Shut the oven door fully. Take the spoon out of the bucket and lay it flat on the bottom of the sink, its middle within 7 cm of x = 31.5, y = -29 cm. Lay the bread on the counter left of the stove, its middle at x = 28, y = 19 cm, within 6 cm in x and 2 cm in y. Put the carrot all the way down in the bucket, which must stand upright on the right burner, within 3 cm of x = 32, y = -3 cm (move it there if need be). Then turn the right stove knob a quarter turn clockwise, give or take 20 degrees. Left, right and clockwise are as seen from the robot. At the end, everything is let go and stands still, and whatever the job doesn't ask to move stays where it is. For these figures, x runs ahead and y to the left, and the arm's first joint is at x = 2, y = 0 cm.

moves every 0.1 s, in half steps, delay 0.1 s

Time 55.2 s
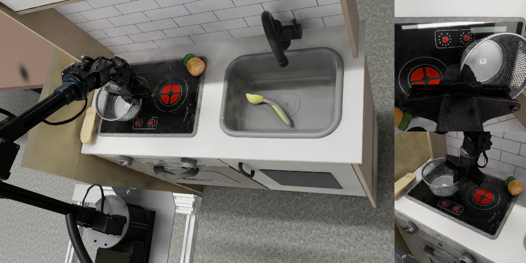C558 R383662338474596505405473515004

R577506512
R547506506
R539508505
R545508506
R550510505
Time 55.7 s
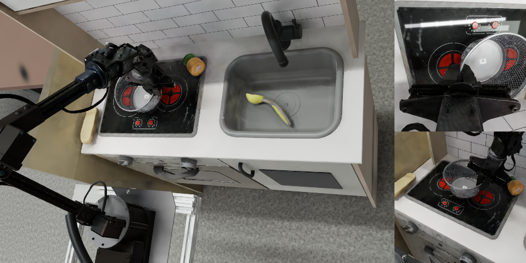C558 R397662342474596506405473515004

R540510503
R530506501
R526506500
R520506499
R512510498
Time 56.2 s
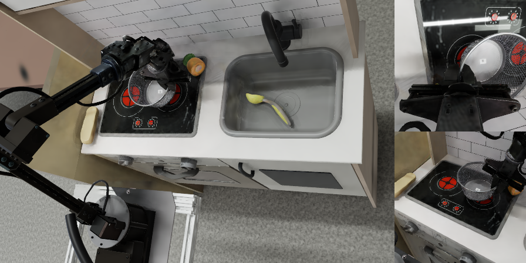C558 R404663343474596506405474516004

R508516497
R510518497
R510520497
R510518497
R510512497501500498532
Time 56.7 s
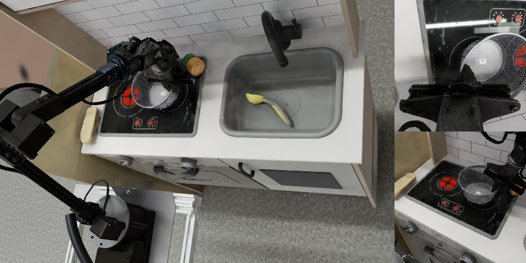C558 R404665343473596504405473515004

R507506499501500498532
R507506499503500499522
R507506499
R507506499
R505504498
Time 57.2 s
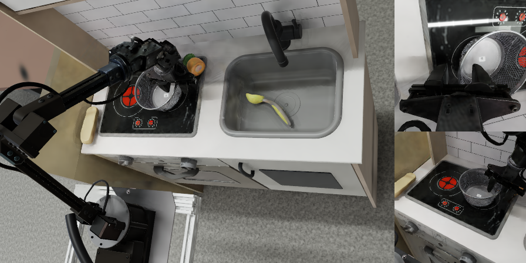C558 R405666343474596505405474515035

R503504499
hold
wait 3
R505480498
R512460498
R517456505504488502520
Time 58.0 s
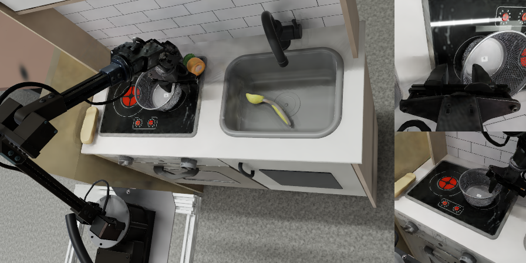C558 R406665342473596504405473515035

R521458517511474500520
R518476520513468501511
R515490521512466503500
R512496522512466503500
R511502522509468504500
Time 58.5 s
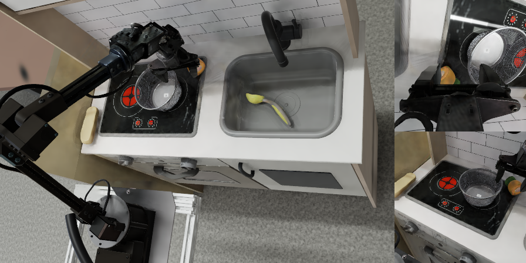C558 R411659347473596507405475483055

R509504521509466504500
R511502522511468505500
R511504522511468505500
R509502519511470505500
R504502512505482504500
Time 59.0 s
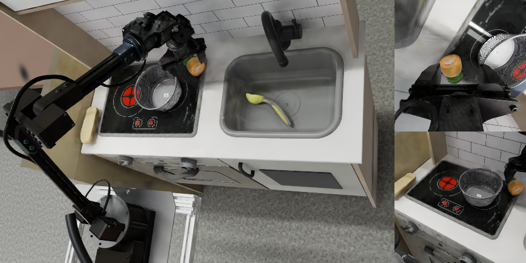C558 R414661353470595508415477452055

R504500510504486502500
R504500512506482502500
R504500512507480503500
R503500510505484504500
R501500507503486503500
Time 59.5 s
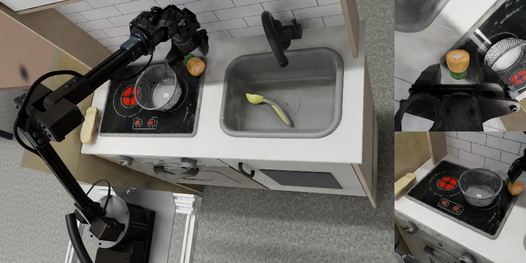C558 R415661355468594508424479439055

R503500510506484502500
R501498507504490502500
hold
R498496499
hold
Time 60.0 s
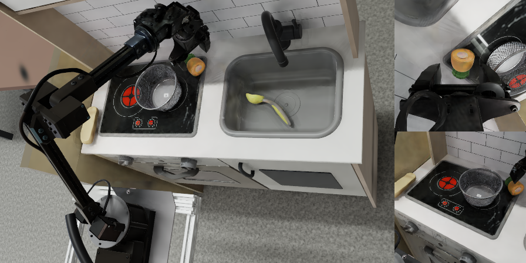C558 R416662357467594508428481433055

R498496499
hold
hold
hold
R490516503499504502500
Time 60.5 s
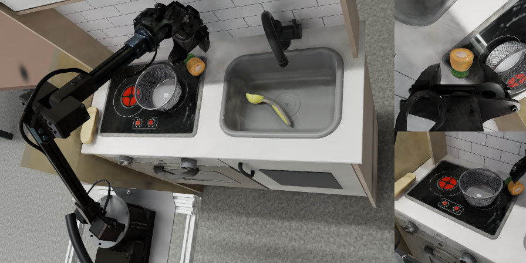C558 R416661357466594508428480433055

R481534503497506501500
R477544503
R478546502
R477542503
R477536503
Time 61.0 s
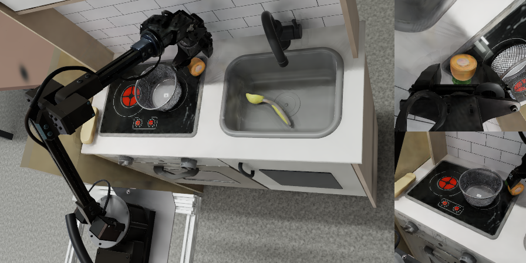C558 R414669357466594509426479436055

R483522504497500501460
R489510500497500501460
R493504501500500500460
R492504503500500500466
R493504501498500499467
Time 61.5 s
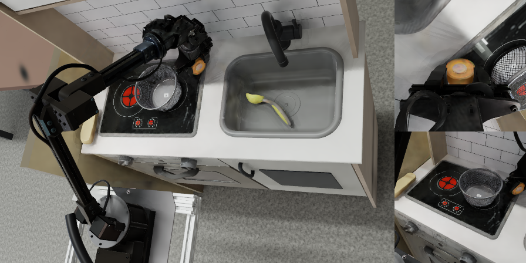C558 R413672357465593508426478436034

R493504501498500499467
R502482501
R512458498
R518444494
R525436497
R520456499
R516482498
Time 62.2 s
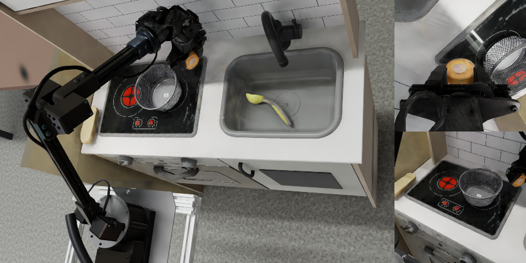C558 R413664357463592507428476435034

R510494496
R510494497
R508494497
R508494497
R507496499
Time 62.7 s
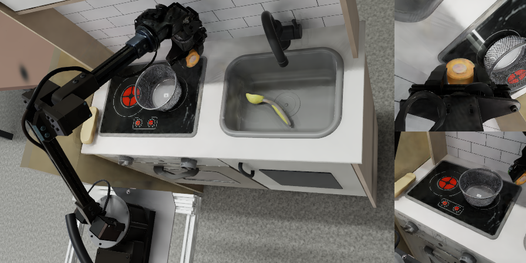C558 R413663357463593507428476435034

R505496498
hold
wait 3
R492484488501498498490
R484470476502494496490
R472468469502482490490
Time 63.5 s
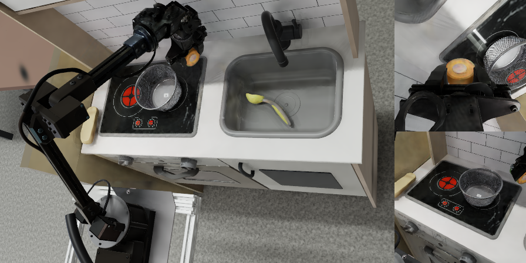C558 R414660356465593509427479435034

R461478464501470487490
R455490473503462486490
R449494481504460484490
R452500485503462482490
R455502484503462482490
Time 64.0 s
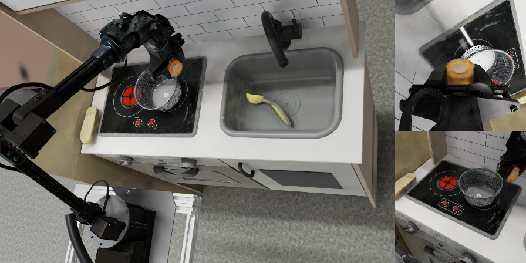C558 R406655348477597502444488418034

R458504487504460484490
R458506487504462484490
R460506488503462482490
R457506489503460482490
R460526499503464486490
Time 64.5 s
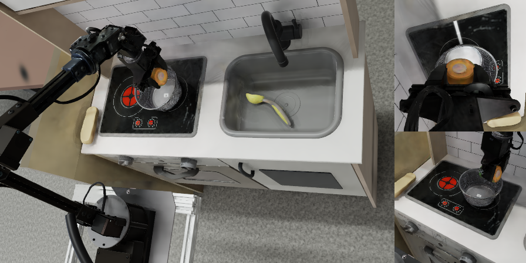C558 R398655344493600500469497405034

R463542506503468488490
R475532503500480494490
R484532498498490499490
R491540496497494501490
R492542494497494501490
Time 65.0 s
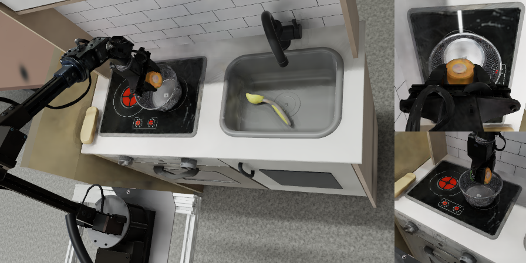C558 R394661345499600502480502402034

R491538496497494501490
R489530495497494501490
R488522497497494501490
R488520497497494501490
R492522499
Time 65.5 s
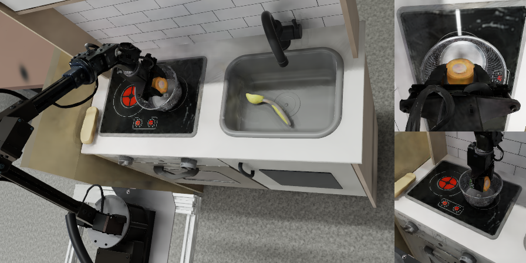C558 R394665345499600502481502402034

R491526496
R491524496
R491520496
R491514496500494500514
R491510496500494500514
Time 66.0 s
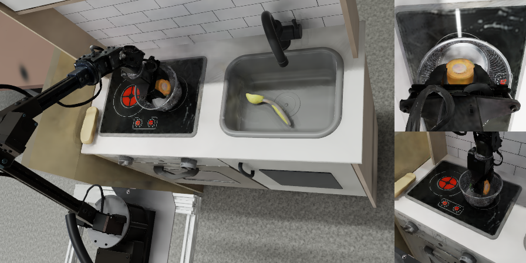C558 R394668345499600502481502402035

R492510499499496502512
R493508497
R491508496500494500500
R494506498
R496504500
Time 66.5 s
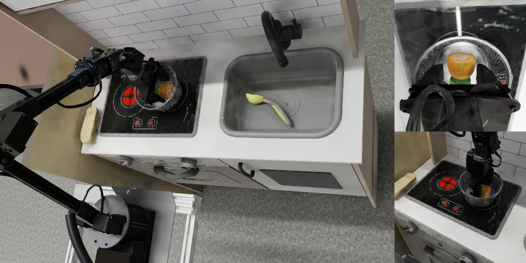C558 R393669345499600502483502402047

hold
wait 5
R500476500
R500452500
R501432492495492496500
R500416489497484492500
